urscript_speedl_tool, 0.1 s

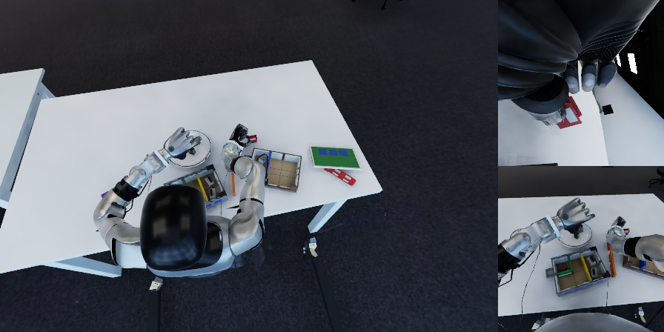R -2 793 586, 82 51 25, 30 -2 -95, 14, tips -10 -84 131, -11 -110 129, 0 -81 80, 14 -82 76, 29 -85 72. L -195 667 482, 27 70 66, 71 -61 36, 34, tips -8 69 135, -10 116 133, 0 80 80, 14 84 74, 31 84 74. Camera 831, 0 87 50, 100 0 0

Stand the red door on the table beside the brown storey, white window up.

speedl(in_tool([-0.018, -0.004, 0.002, 0.22, -0.02, 0.01]), a=5) # right
rq_move(255) # right
set_thumb([0.000, 0.000, 0.000]) # right
set_index([0.000, 0.000, 0.000]) # right
set_middle([0.000, 0.000, 0.000]) # right
set_ring([0.000, 0.000, 0.000]) # right
set_little([0.000, 0.000, 0.000]) # right
speedl(in_tool([0.000, 0.000, 0.000, 0.00, 0.00, 0.00]), a=5) # left
rq_move(142) # left
set_thumb([0.000, 0.000, 0.000]) # left
set_index([0.000, 0.000, 0.000]) # left
set_middle([0.000, 0.000, 0.000]) # left
set_ring([0.000, 0.000, 0.000]) # left
set_little([0.000, 0.000, 0.000]) # left
